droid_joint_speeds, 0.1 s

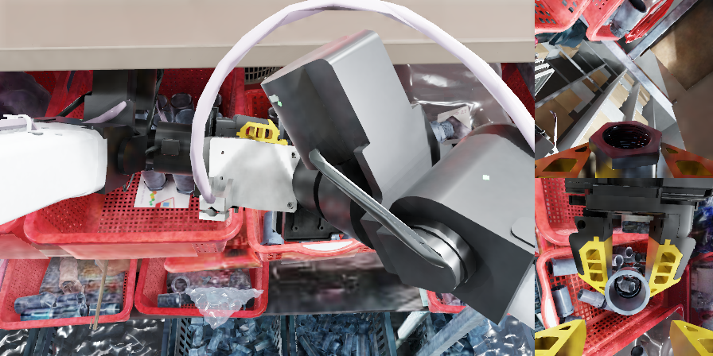R joints 41 77 65 -34 15 -57, 311 -18 263, 67 25 -69, 73 -7 68, 52. L joints -11 107 64 -2 76 -92, 360 -5 214, -2 -98 -17, 72 -14 68, 33. Camera 50 14 616, 58 -2 -82, -3 -100 0

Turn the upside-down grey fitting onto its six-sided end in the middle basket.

[0.00, 0.09, 0.00, 0.12, -0.01, -0.07, 0.44, 0.00, 0.00, 0.00, 0.00, 0.00, 0.00, 0.77]
